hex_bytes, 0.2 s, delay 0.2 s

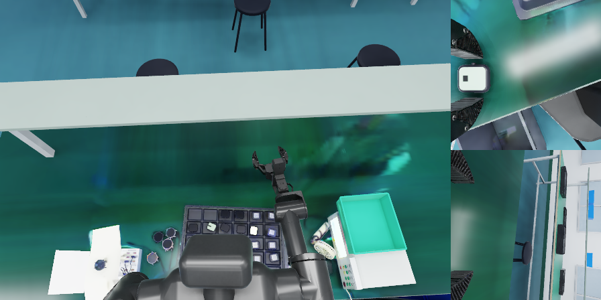R 184 1229 571, -18 28 94, 98 -4 20, 105. L -303 1407 -47, 0 100 0, -31 0 -95, 52. Camera 1410, 0 91 42, 100 1 0

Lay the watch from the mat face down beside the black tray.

7F379077A8D681580C6B880B7FD80180280480CC36
